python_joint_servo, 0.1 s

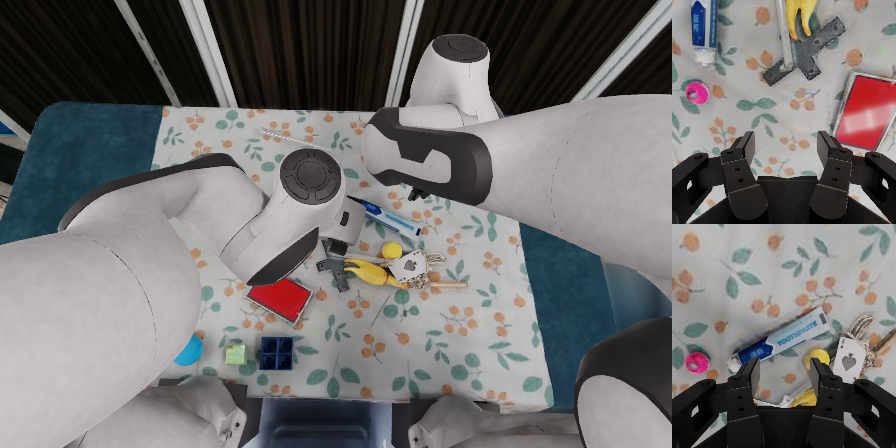R joints 14 2 1 -138 3 136 14, 455 -119 158, -8 2 -100, -72 -69 4, 45. L joints -10 -16 -21 -162 10 152 18, 346 74 152, 17 10 -98, -96 23 -14, 56. Camera 88 7 851, 36 1 -93, 7 -100 2
right.servo_j([0.242, 0.039, 0.021, -2.409, 0.061, 2.379, 0.245])
right.gripper.move(0.045)
left.servo_j([-0.178, -0.271, -0.375, -2.825, 0.166, 2.658, 0.320])
left.gripper.move(0.056)

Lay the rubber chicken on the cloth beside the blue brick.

right.servo_j([0.218, 0.140, -0.015, -2.303, 0.003, 2.432, 0.333])
left.servo_j([-0.154, -0.094, -0.566, -2.737, 0.388, 2.715, -0.001])
